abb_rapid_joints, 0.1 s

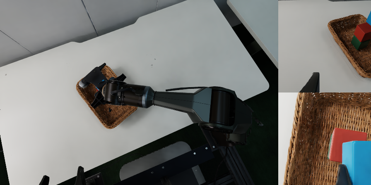R joints 55 123 -104 -17 54 37, 344 83 176, 38 19 -91, 40 -92 -2, 49. L joints -3 1 -30 -9 63 3, 111 274 301, 83 -18 -52, -17 -98 7, 98. Camera 146 20 768, 22 -9 -97, -39 -92 0
T_ROB_R: MoveAbsJ [55.4,123.3,-103.8,-17.3,54.3,37.3], vmax, fine, tool0;
T_ROB_R: g_MoveTo 48.6;
T_ROB_L: MoveAbsJ [-2.7,1.2,-29.6,-9.0,63.3,3.3], vmax, fine, tool0;
T_ROB_L: g_MoveTo 98.0;

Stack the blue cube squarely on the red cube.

T_ROB_R: MoveAbsJ [55.8,128.4,-110.1,-18.6,55.8,37.6], vmax, fine, tool0;
T_ROB_R: g_MoveTo 24.6;
